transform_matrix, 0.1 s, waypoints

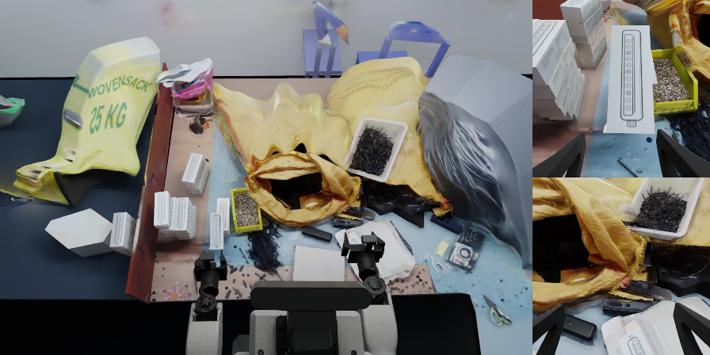R 447 -247 235, 94 0 -34, 1 -100 1, 89. L 399 260 191, 92 3 -40, 4 -100 0, 59. Camera 55 57 1388, 47 1 -88, 0 -100 -1
right matrix: 0.343 0.007 0.939 0.447 0.009 -1.000 0.005 -0.247 0.939 0.007 -0.343 0.235; gripper: 0.089
left matrix: 0.399 0.037 0.916 0.399 0.013 -0.999 0.034 0.260 0.917 -0.001 -0.399 0.191; gripper: 0.059

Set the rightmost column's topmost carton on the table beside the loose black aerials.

left matrix: 0.367 0.023 0.930 0.401 0.010 -1.000 0.021 0.257 0.930 0.002 -0.367 0.188; gripper: 0.076
